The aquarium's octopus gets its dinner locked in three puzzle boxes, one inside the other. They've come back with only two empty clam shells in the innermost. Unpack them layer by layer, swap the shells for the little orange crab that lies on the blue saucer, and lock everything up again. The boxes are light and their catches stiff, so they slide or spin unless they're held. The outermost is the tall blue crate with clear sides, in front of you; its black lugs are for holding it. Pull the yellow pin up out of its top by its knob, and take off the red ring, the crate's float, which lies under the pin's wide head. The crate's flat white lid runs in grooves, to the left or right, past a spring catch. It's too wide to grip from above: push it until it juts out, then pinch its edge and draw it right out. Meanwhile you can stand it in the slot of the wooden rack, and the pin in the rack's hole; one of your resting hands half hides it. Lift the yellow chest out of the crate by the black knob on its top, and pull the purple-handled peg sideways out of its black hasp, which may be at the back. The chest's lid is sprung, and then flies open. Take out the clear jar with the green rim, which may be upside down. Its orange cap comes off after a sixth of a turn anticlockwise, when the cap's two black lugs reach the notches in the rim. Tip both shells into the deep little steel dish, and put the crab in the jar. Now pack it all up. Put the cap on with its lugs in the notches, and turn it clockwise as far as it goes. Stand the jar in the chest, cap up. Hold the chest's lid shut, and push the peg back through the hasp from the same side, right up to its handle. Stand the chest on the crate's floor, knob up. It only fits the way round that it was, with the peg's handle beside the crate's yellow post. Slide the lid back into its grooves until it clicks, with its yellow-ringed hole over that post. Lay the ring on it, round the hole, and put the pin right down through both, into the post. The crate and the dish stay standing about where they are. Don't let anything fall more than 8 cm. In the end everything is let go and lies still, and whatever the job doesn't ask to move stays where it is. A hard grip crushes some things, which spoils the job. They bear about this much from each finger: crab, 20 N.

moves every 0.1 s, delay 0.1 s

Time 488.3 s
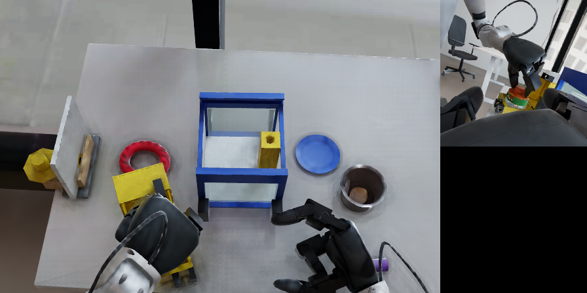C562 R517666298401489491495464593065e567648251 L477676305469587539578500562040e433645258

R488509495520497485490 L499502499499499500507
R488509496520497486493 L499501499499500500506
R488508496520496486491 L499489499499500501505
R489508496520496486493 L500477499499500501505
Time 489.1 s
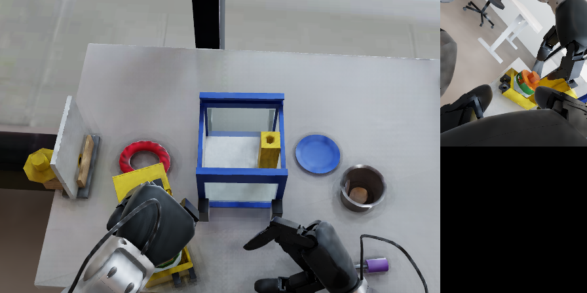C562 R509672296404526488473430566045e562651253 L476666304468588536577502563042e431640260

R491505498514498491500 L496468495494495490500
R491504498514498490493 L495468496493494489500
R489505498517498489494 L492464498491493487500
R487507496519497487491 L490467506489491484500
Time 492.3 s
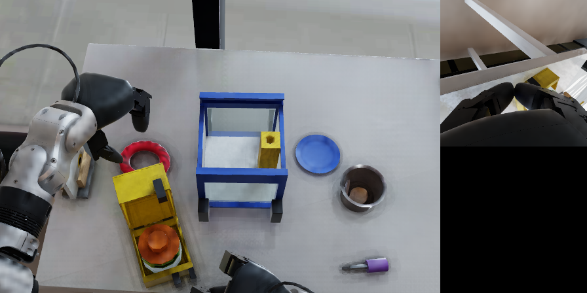C562 R494685291443574535418445484000e558654251 L466662337514599493553498585043e440634278

R497497499
R498498499
hold
hold
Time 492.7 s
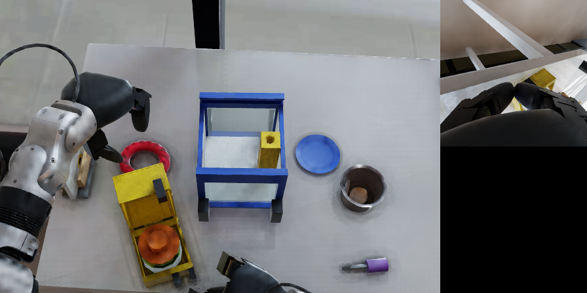C562 R493685291442573536419444483000e558654251 L466662337514599493553498585043e440634278

hold
R494500498492500502500
R489501497484500504500
R487502496479500505500
R488504496480500504500
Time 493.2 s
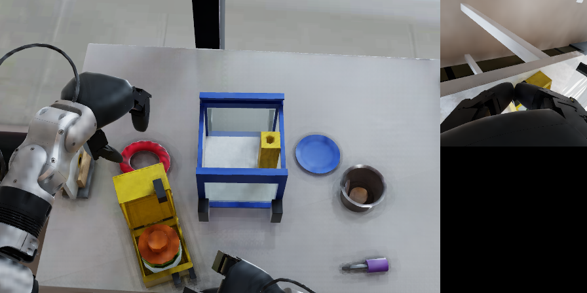C562 R491685290440575528420441488000e557655252 L466662337514599494553498585043e441634278

R490507499486501502500 L502510501
R491509503492501501500 L504519501
R492511506496501500500 L503524500
R492512507 L502526498
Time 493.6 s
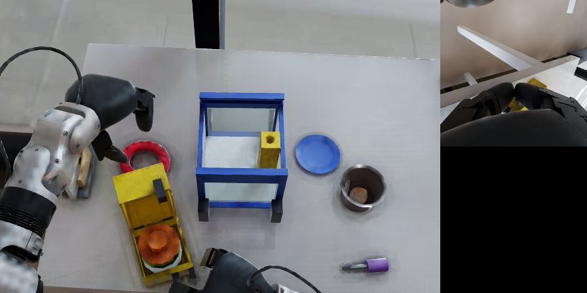C562 R486686290438577518422438496000e553656254 L468665338516599494552496585043e441635278

R496509504 L503515490
R499506502 L505505483
R501503501 L506494477501500504500
R501502501 L507487476503498505500
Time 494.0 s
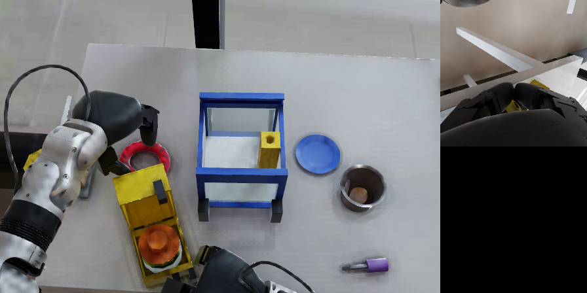C562 R485688291438577517422438497000e550656256 L469669334515599494552498585043e441638275

L507487473503498506500
L507488473504497506500
L506492472504497506500
L506495471504497506500
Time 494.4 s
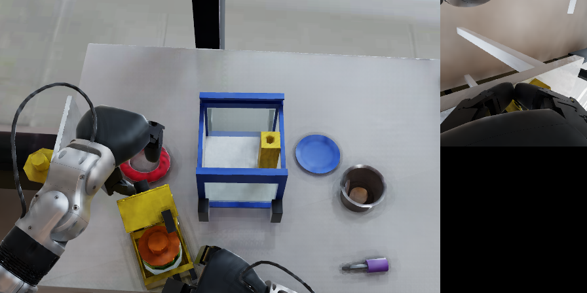C562 R485689291439577517422438497000e550656256 L471664325509600497550498586043e436640270

L506500471503497506500
L506504471503497506500
R511491495 L505508471503497506500
R521481489499501500500 L505511471503497506500
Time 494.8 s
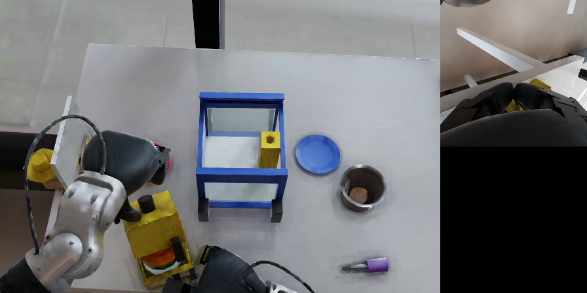C562 R485689291439577517421438498000e551656256 L474663315503600502548497588043e435642265

R517479489 L504510479502497505500
R516483496495504503514 L507514481502497505500
R522491502491509503507 L510519480502497506500
R532495504487514502507 L509521482501498505500
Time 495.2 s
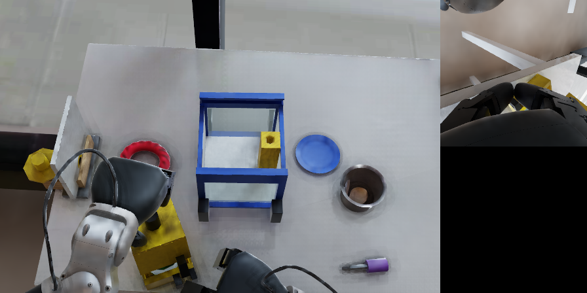C562 R493684289440578516421438504000e558654251 L476666308498600505544496590043e436645262

R534496506485516503507 L506519487501499504500
R536496509484517503508 L502513492500500503500
R537496510484518503507 L500509495
R538497509485518502510 L499505496
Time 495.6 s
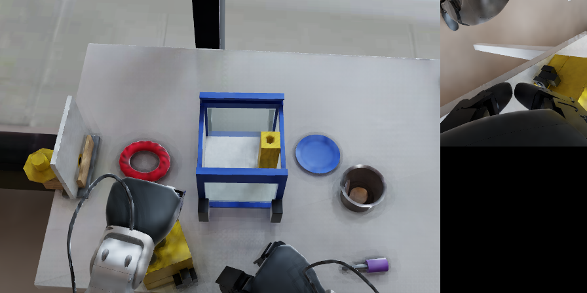C562 R507684291442580512426441534003e565650246 L479671305495600506544497590043e438648260

R538497508485518502510 L499505496
R538497509484518502512 L499505496
R538497509484518502511 L499505496
R539497509484518502513 L500504497
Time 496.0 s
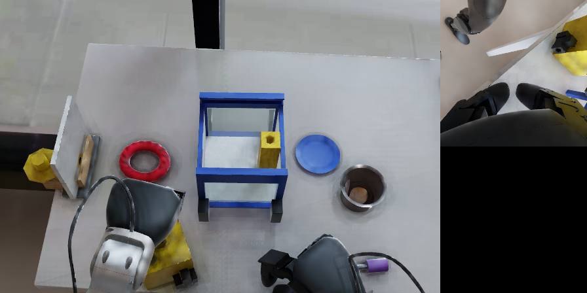C562 R519684294443582509436449557008e570646242 L479671305494600507544496590043e438648260

R539498509485518502511 L500504497
R539498509485518502513 L500504497
R540498509485518502511 L500504497
R542498509484518501512 L500504497
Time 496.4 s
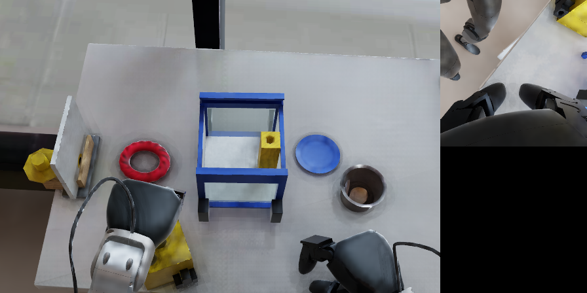C562 R533684297443582504453463581017e573641240 L479671305494600508543496590043e438648260

R542499509484518501510 L500504497
R542500508484518500512 L500504497
R540500507485517500511 L500504497
R531499505490513500509 L500504497
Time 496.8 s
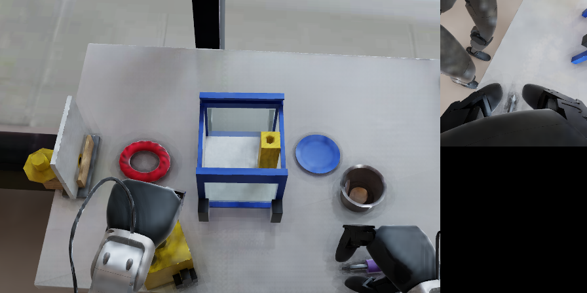C562 R546684299442581499471481594024e576638240 L479671305494599508543496590043e438648260

R526499505492511500511 L500504497
R524499505492509499510 L500504497
R524499505493509499508 L500504497
R521498504494508499506 L500504497
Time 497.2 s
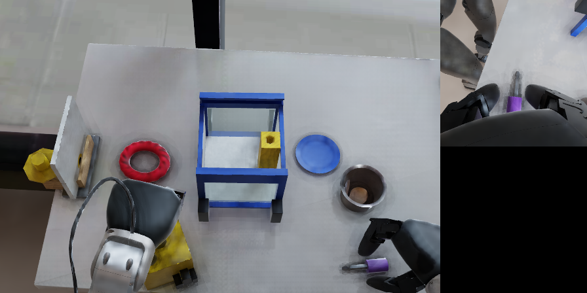C562 R552685300440580496482491598030e577636240 L479671305494599508543496590043e438648260

R517498504496506498505 L500504497
R516497504497505498507 L500504497
R515497504498505498507 L500504497
R516497503498505498506 L500504497
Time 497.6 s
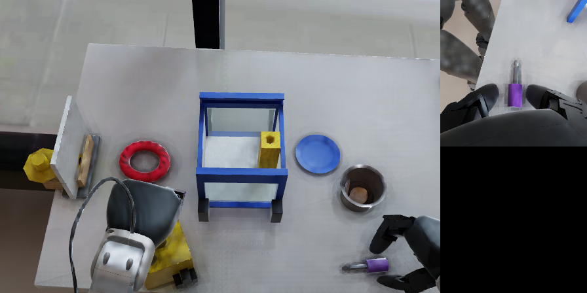C562 R555685301440580495487496599031e577635241 L479671305494599508543496590043e438648260

R516497504497504498506 L500504497
R515497504497504498505 L500504497
R512497503499503498505 L500504497
R509497502500502498505 L500504497
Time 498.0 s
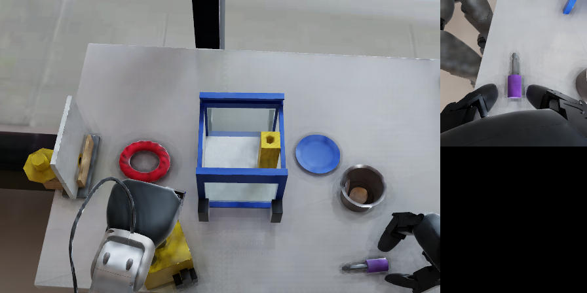C562 R558685301439579494491500600032e578635242 L479671305494599508543496590043e438648260

R508497502501501498505 L500504497
R508498502501501498505 L500504497
R508497502501501497500 L500504497
R505497501 L500504497
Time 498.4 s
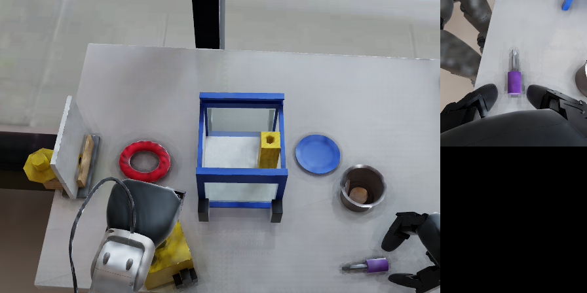C562 R559685301440580495492501600033e578635242 L479671305494599508543496590043e438648260

R502498501 L500504497
L500504497
L500504497
L500504497
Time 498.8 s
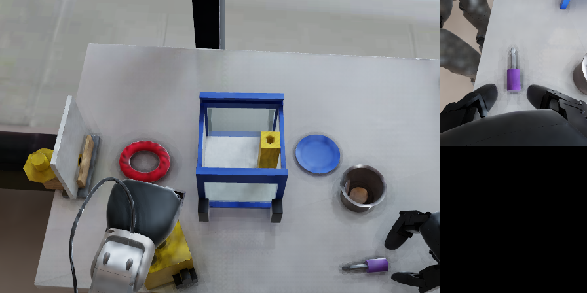C562 R560684302441580495493500600033e578635242 L479671305494599508543496590043e438648260

L500504497
L500504497
L500504497
R496507499 L499503497499498506500
R492514499 L498502496499496511500
R489519498 L497502496499496509460
R489520497 L498502497499498505460
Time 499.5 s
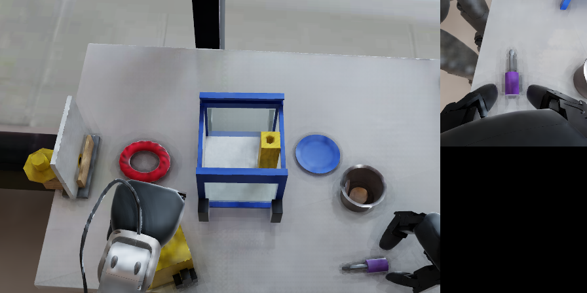C562 R558686302440580496493499600033e577636242 L478671304487599507541499591036e439649261

R493514497 L500501499499500501474
R497508498 L501500499500500500486
R499504499500499499465 L500500499500500500486
R498503499500499500465 L500500500500500500486
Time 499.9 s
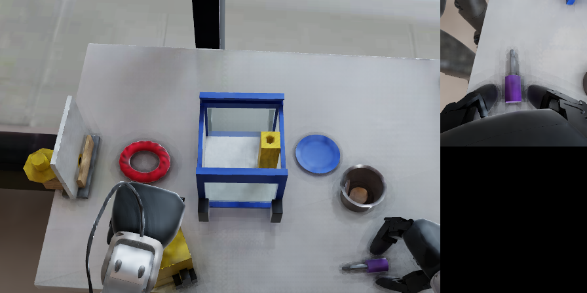C562 R556690302441581496493500600029e576638243 L478671304484598507540500592019e440649262

R498502499500499500478 L501500500
R498502499499499501487
R498502499499499500487
R499501499499500500487
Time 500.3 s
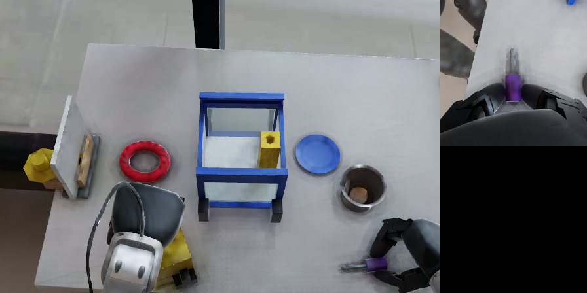C562 R556690302441581496492499600017e576639243 L478671304484598507540500592019e440649262

R500501498 L500502500
L500503500
L503503501500507500490
L505503503499514500490
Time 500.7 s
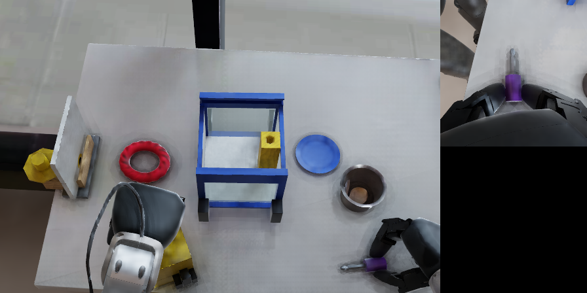C562 R556690302441581496492499600017e576638243 L478671304484598507541500591019e439649262

R499490498 L507502503498517500490
R498479497 L507502502498516500490
R491479494501499501490 L505502500498510500490
R483484493503499502490 L503502499498505500490
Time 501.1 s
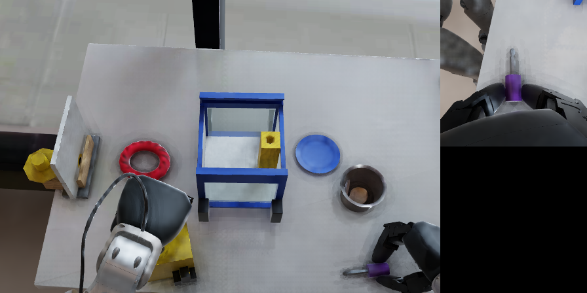C562 R556688299443582493492503600017e577637241 L479671306485598511555499583019e437646262

R473492493503499502490 L502502498
R467495496503499501490 L501502498
R461498499502498500490 L501502498
R459499499502497499490 L501502498
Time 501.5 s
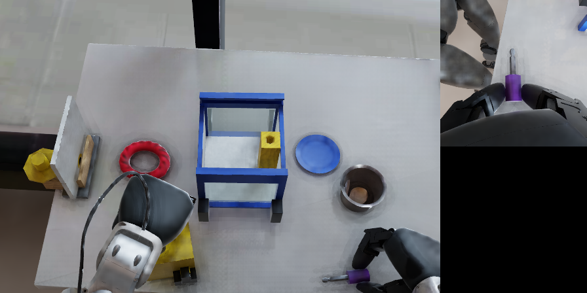C562 R546686296441580493491501600017e576637239 L480671306485598511557499582019e437646263

R459499500502497499490 L501502498
R473499500 L501502498
R473500501 L500502498
R468500502502498499490 L500502498
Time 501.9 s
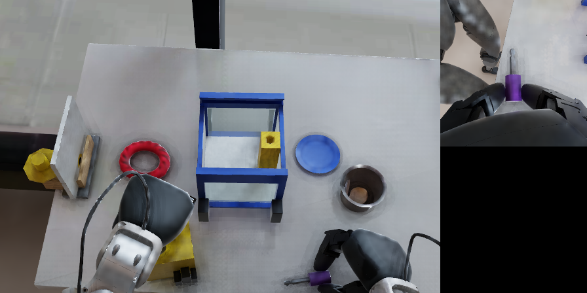C562 R533686296441581492488501599017e572643242 L480672306485598511557500582019e437646263

R459500502502497500490 L500502499
R473500500 L500502498
R474500503 L500501498
R473499506 L500501499
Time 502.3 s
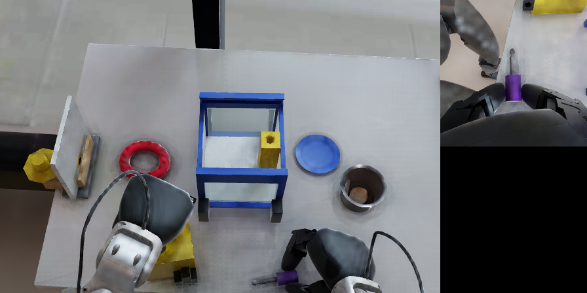C562 R523687296441580491487501599017e568648246 L480672306485598511558500582019e437646263

R470498508502498499490 L500502498
R482501505 L500502499
R485501504
R485500504 L500501499
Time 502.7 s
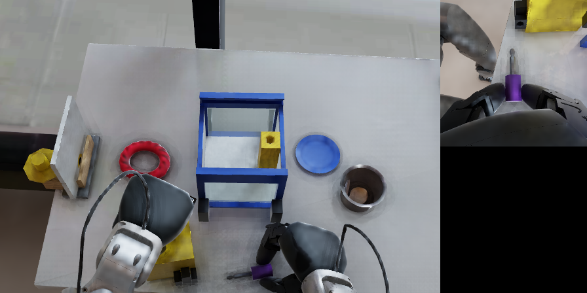C562 R514687298442581491485501599017e562652251 L480672306485598511558500582019e437646263

R485499504
R490499503
R491499502
R490499502
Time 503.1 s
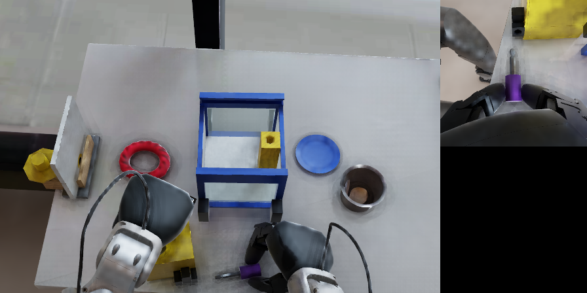C562 R510687298442581490485502599017e559653253 L480672306485598511558500582019e437646263

R489498502
R490499502
R490499502
R492498502
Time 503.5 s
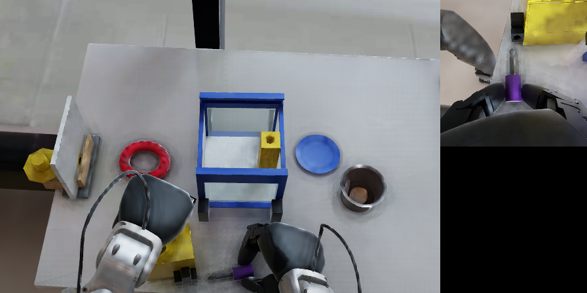C562 R507688298442581490486502599017e557654254 L480672306485598511558500582019e437646263

R494497502
R496496503
R496496503502498501490
R496496503502498501490
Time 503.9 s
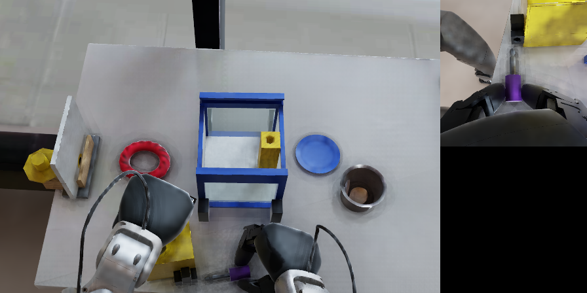C562 R507688298443581490486502599017e556654254 L480672306485598511558500582019e437646263

R496497502
R497497501
R498498501
R499498501
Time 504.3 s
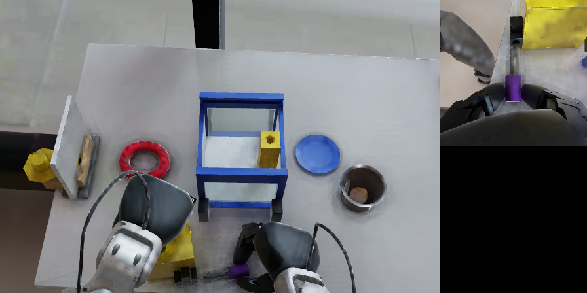C562 R506688298442581490485501599017e556654255 L480672306485598511558500582019e437646263

hold
hold
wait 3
Re506493511
Re511485523
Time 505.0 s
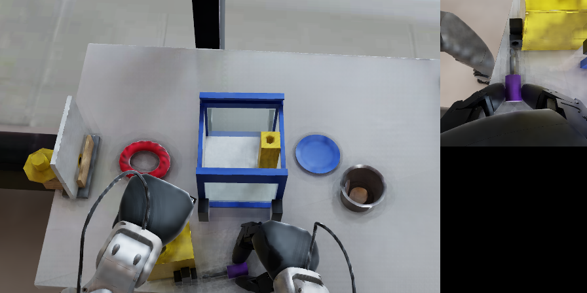C562 R506687299442581492484499599017e556654256 L480672306485598511558500582019e437646263

R499504495497500500490e513480530
R498505492496500501490e510480527
R500504495
R503502499
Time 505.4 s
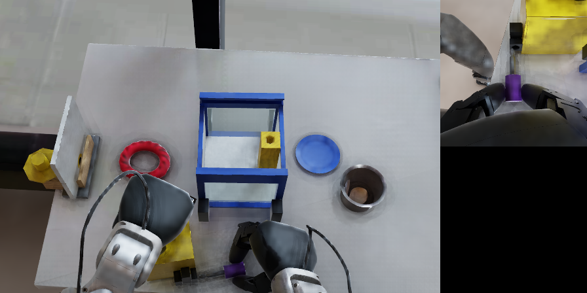C562 R504688297440579489483501598017e560649264 L480672306485598511558500582019e437646263

R506499505502502497490
R506498506502501497490
R504499504
R501500501
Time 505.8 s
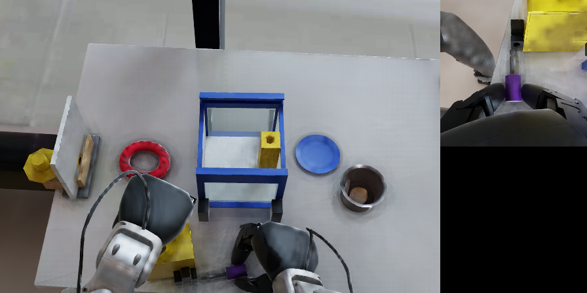C562 R506688298442581490483500599017e560648265 L480672306485598511558500582019e437646263

R501500500
hold
hold
hold
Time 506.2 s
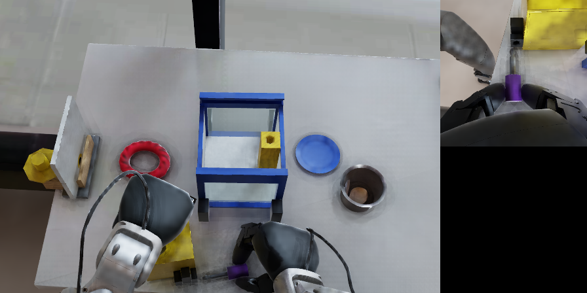C562 R506688298442581490484500599017e560647266 L480672306485598511558500582019e437646263

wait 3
R498499502500501501490
R497499504501502501490
R498499504
R500500503
R497501501
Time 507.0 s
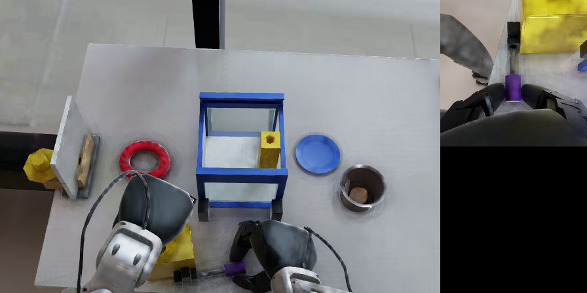C562 R505687299441580491485499599017e559647266 L480672306485598511558500582019e437646263

R493501500
R490500499
R490500499
R488500498500502499490
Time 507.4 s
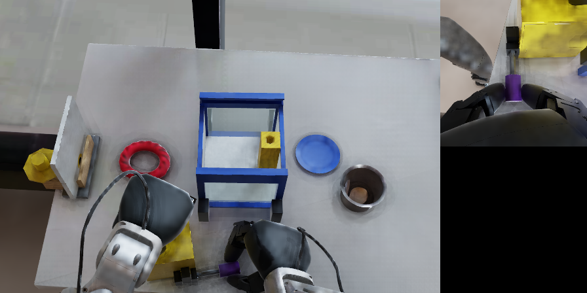C562 R503687299442581492485499599017e557649266 L480672306485598511558500582019e437646263

R487500498
R492500499
R493500499500502500490
R492500498
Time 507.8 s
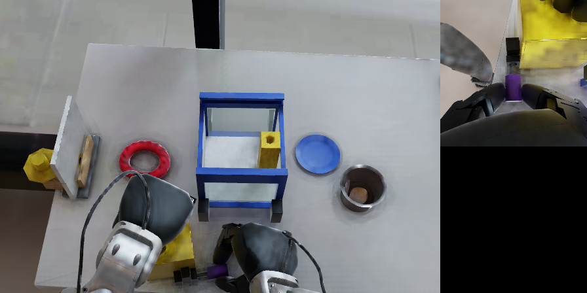C562 R499687298442581493487499599017e553651267 L480672306485598511558500582019e437646263

R491500499500503500490
R492500499
R491500499
R490499498500502501490
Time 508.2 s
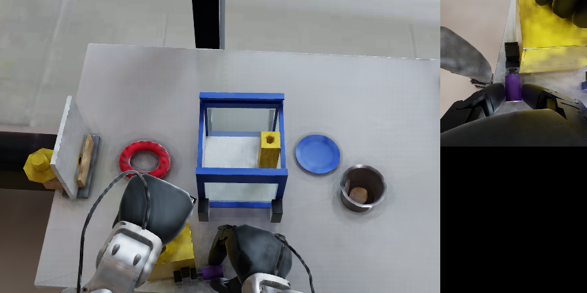C562 R497688298443582494489500599017e550652266 L480672306485598511558500582019e437646263

R492499498
R494499499
R496499499
R496499500
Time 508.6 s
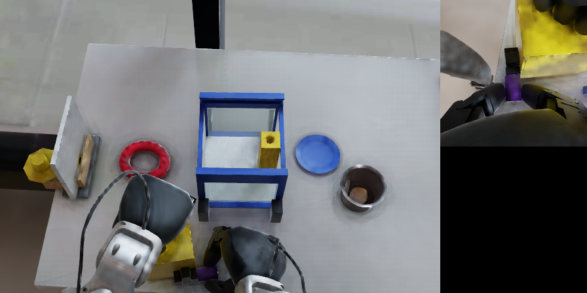C562 R495688297443582495491500600017e548653266 L480672306485598511558500582019e437646263

R497499500
R497499500
R497499500
R497499500
R497499500
R497499499
R498499499
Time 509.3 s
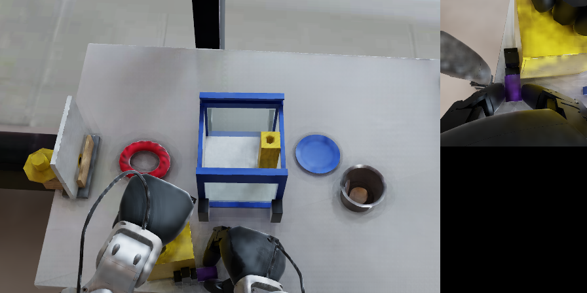C562 R495688297443582495491500600017e548653266 L480672306485598511558500582019e437646263

R498499499
R498499499
R498499499
R498499499
R498499500
R498499499
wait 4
R499499500500500501527
R499499500500500501527
R499500500500500501519
R508505502499501496513
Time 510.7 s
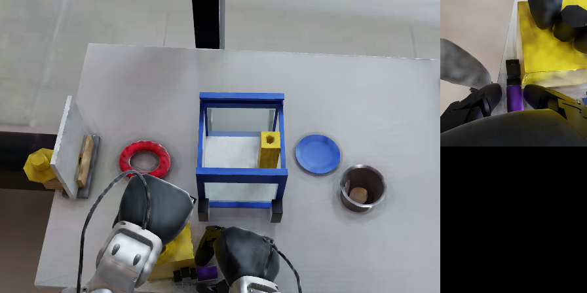C562 R492686297439579495490499599026e547653266 L480672306485598511558500582019e437646263

R508505502499501496509
R508505501499501496507
R505503501500501498506
R503502500500501499505
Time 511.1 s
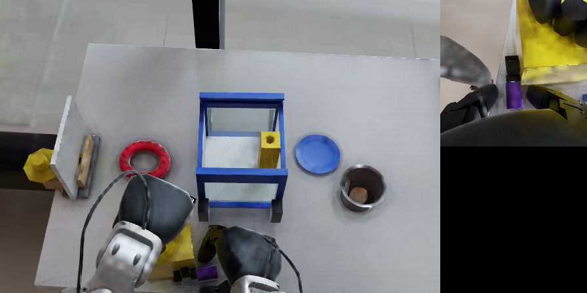C562 R493687297441580495490499600032e548653266 L480672306485598511558500582019e437646263

R502501500500500499505
R511494501500500499505
R521487503500500500505
R524482503500500501505
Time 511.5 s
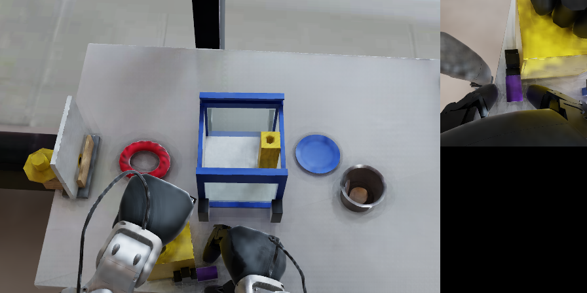C562 R496687297442582495491499600033e549652266 L480672306485598511558500582019e437646263

R520481502
R510486501 L499488498
R503492501 L499475497
R499497501 L499462498
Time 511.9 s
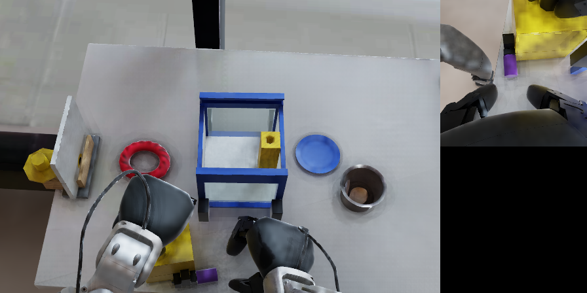C562 R503682298442581495491499600033e556650266 L480671304484599507559504581019e436645263

R499498501 L499452505506498498490
R499498501 L499448508507498497490
R499498501 L499449507506499497490
L499449507506499497490
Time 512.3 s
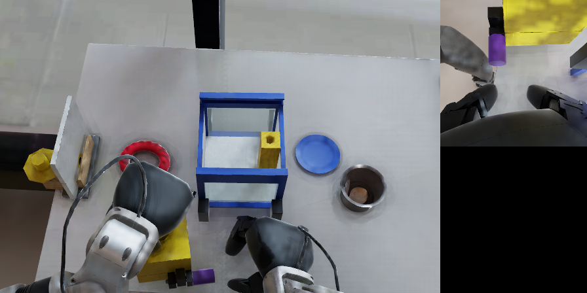C562 R503682298442581495491500600033e556649266 L480658303483598505560507580019e436640268

L499463506505498497490
L499463506505498497490
L499459506505498498490
L499450507506499498490
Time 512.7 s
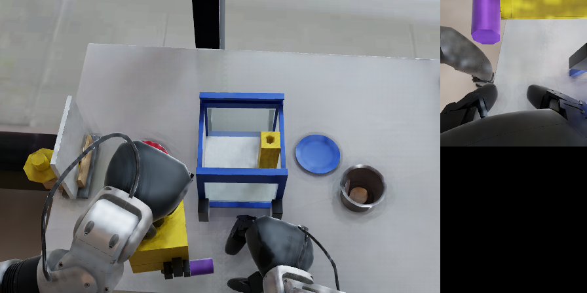C562 R503681298442581495491500600033e556649266 L480646303483598505560507579019e436635273

Re502496504 L499464506505498497490
Re502496505 L502465510505499497490
R500501498 L506462515505499497490
R501503499 L507462516506499497490
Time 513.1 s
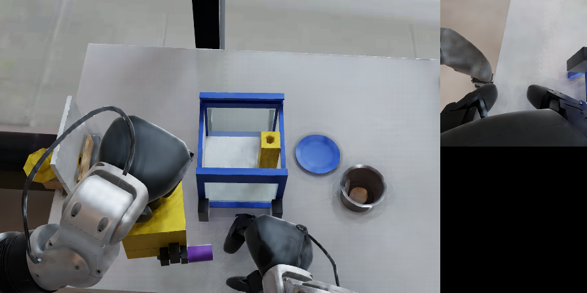C562 R503681298441580495490499600033e557648267 L480635304482598506562506578019e437628279

R501501500 L511472522504500497490
L517477529503502497490
L516480529504501496490
L517486531504501497490
